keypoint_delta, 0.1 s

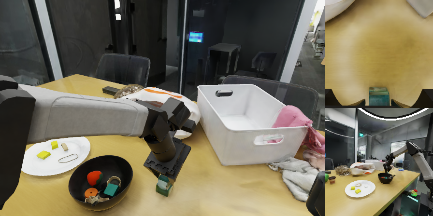R 12 431 391, 24 89 40, 85 1 -53, 47. Camera 483, 1 46 89, 100 -1 0

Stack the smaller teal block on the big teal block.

R490469499496499503504499499
